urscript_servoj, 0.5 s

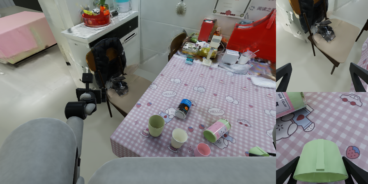R joints 9 89 -54 -87 74 -42 -10, 286 -485 55, 77 7 -63, 8 -100 -2, 63. L joints 18 18 11 -128 13 47 -4, 557 280 194, 87 1 -50, 0 -100 -1, 89. Torso joints 720. Base. Camera 62 58 698, 70 0 -72, 0 -100 0
servoj([0.1498, 1.5616, -0.9461, -1.5166, 1.2960, -0.7270, -0.1741]) # right
rq_move(76) # right
servoj([0.3219, 0.3128, 0.1901, -2.2379, 0.2269, 0.8150, -0.0783]) # left
rq_move(2) # left
set_torso([0.720])
set_base([0.000, 0.000, 0.0000])

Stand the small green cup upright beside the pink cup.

servoj([-0.0588, 1.8215, -1.0261, -1.7939, 1.3275, -0.3704, -0.1285]) # right
rq_move(88) # right
set_base([0.000, 0.000, 0.0006])
